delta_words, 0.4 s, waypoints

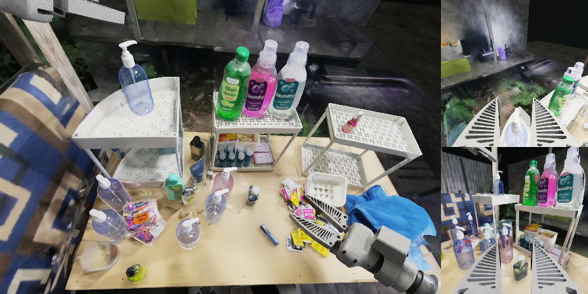R 272 515 173, -70 24 67, 69 1 72, 65. L -214 192 452, 48 46 74, 84 0 -54, 64. Camera 753, 8 82 57, 100 -10 0

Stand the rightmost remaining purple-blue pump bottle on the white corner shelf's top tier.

R left 57 down 24 away 6 tipaway 2 ccw 10 tipleft 2 open 1 L right 2 near 1 tipaway 0 open 1
